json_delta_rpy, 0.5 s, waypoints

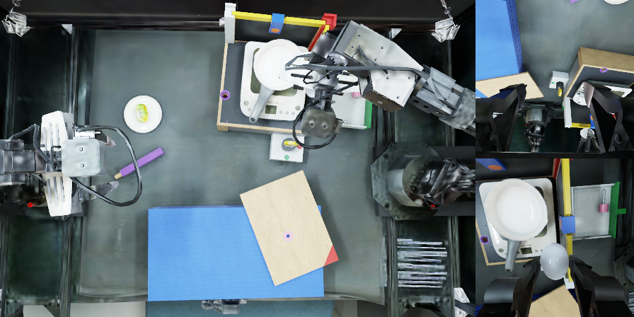R 192 -162 240, 5 -7 -100, -17 -98 6, 37. L 28 215 295, 6 -49 -87, 99 12 0, 63. Camera -4 5 848, 8 -2 -100, 0 -100 2

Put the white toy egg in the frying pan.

{"right": {"position": {"x": 68.9, "y": 39.0, "z": -36.1}, "rotation": {"roll": 3.5, "pitch": 2.0, "yaw": -12.7}, "grip": 0.00}, "left": {"position": {"x": -0.3, "y": 0.0, "z": 0.0}, "rotation": {"roll": 0.0, "pitch": -0.1, "yaw": 0.1}, "grip": 0.99}}
